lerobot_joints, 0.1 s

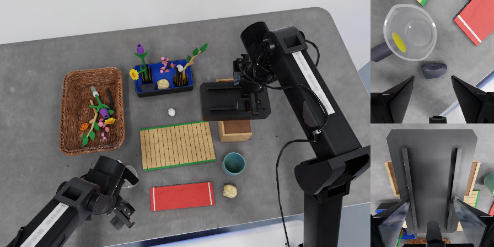R joints 10 134 136 -87 -8 105, 454 -192 140, 7 15 -99, -99 9 -5, 72. L joints -28 87 53 -55 -1 22, 216 186 52, 0 1 -100, -77 -64 -1, 63. Camera 161 0 743, 36 -5 -93, -13 -99 0
{"right_j1.pos": 10.4, "right_j2.pos": 134.2, "right_j3.pos": 136.0, "right_j4.pos": -86.7, "right_j5.pos": -7.7, "right_j6.pos": 104.8, "right_grip.pos": 82, "left_j1.pos": -28.2, "left_j2.pos": 87.2, "left_j3.pos": 53.4, "left_j4.pos": -55.2, "left_j5.pos": -1.2, "left_j6.pos": 21.7, "left_grip.pos": 71}

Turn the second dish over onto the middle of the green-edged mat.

{"right_j1.pos": 10.3, "right_j2.pos": 132.9, "right_j3.pos": 136.6, "right_j4.pos": -86.8, "right_j5.pos": -8.0, "right_j6.pos": 104.8, "right_grip.pos": 36, "left_j1.pos": -28.2, "left_j2.pos": 87.2, "left_j3.pos": 53.4, "left_j4.pos": -55.2, "left_j5.pos": -1.2, "left_j6.pos": 21.7, "left_grip.pos": 70}
